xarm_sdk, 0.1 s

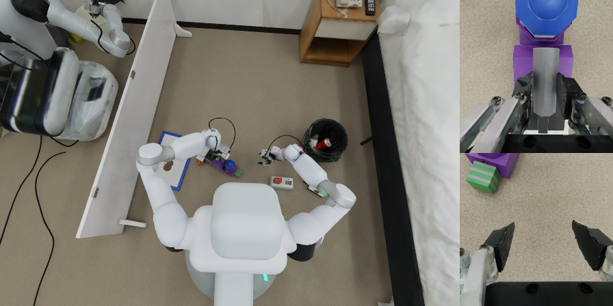R 468 -152 114, 12 55 -83, 98 -19 1, 65. L 448 102 144, -8 -14 -99, -88 48 0, 24. Camera 29 30 1491, 32 1 -95, 5 -100 0
right.set_servo_cartesian([468.2, -152.3, 114.4, 179.2, -33.9, 79.2])
right.set_gripper_position(545)
left.set_servo_cartesian([447.8, 102.4, 143.7, 179.9, -9.1, -118.4])
left.set_gripper_position(202)

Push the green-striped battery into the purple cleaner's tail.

right.set_servo_cartesian([468.5, -152.5, 114.4, 179.1, -33.9, 79.3])
right.set_gripper_position(557)
left.set_servo_cartesian([444.9, 104.0, 138.0, 179.4, -9.2, -118.3])
left.set_gripper_position(0)
